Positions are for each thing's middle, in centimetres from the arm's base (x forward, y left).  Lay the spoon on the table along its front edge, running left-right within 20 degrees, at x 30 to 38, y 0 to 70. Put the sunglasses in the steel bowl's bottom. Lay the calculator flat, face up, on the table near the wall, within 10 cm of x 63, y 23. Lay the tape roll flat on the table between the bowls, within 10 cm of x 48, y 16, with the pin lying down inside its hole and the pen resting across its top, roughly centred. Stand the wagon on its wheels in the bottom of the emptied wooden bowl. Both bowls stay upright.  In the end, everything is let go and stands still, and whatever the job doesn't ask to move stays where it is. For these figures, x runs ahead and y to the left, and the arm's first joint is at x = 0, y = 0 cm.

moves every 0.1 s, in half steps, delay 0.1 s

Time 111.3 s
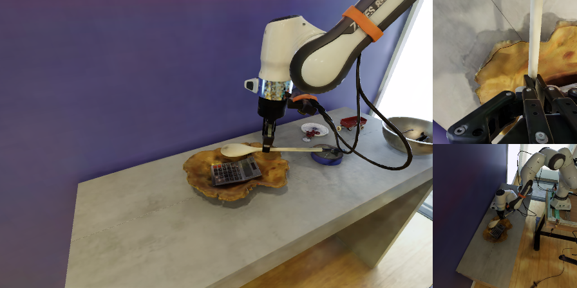C533 R535596382498600501479501402008e624463341

R515474490497498494492
R517476488497498494492
R517476488497498494492
R512478490
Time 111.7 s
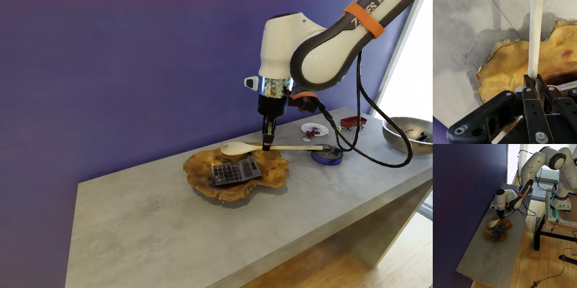C533 R535595382499600501480501402008e625462341

R511482491
R507490493
R505498494
R503502497
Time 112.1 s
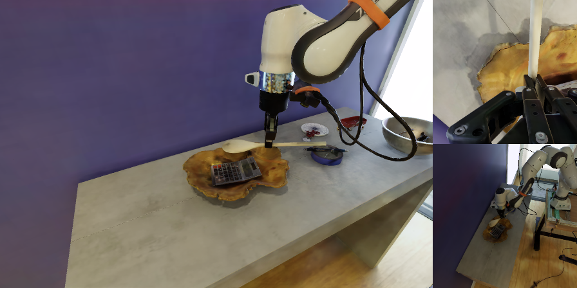C533 R536592381500600501480501402008e626460340

R500504500
R497504500
R496502502
R496502502
